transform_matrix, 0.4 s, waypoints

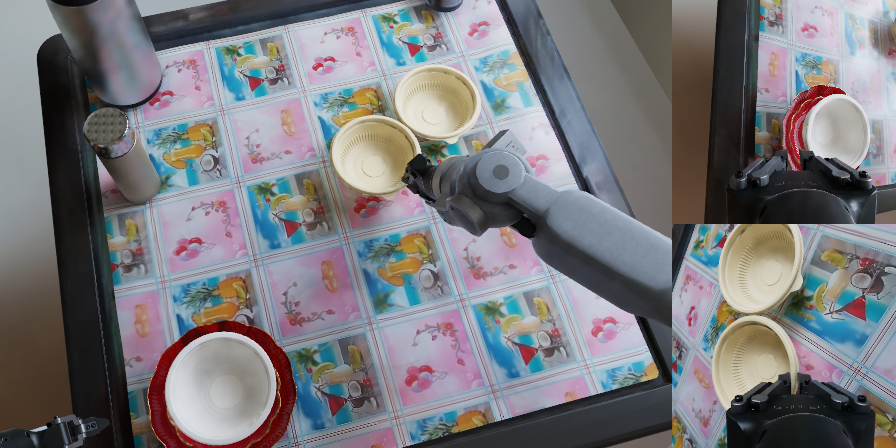R 540 -208 54, 49 14 -86, -73 -46 -50, 8. L 261 290 165, 22 -41 -89, 2 -91 42, 15. Camera 98 24 1038, 37 -9 -92, -25 -97 0
right matrix: 0.466 -0.735 0.493 0.540 -0.876 -0.462 0.140 -0.208 0.125 -0.497 -0.859 0.054; gripper: 0.008
left matrix: 0.976 0.017 0.216 0.261 0.105 -0.908 -0.406 0.290 0.189 0.419 -0.888 0.165; gripper: 0.015

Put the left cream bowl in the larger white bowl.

right matrix: 0.466 -0.732 0.498 0.540 -0.876 -0.461 0.142 -0.205 0.126 -0.502 -0.855 0.116; gripper: 0.000
left matrix: 0.976 0.017 0.217 0.261 0.106 -0.907 -0.407 0.290 0.189 0.420 -0.887 0.165
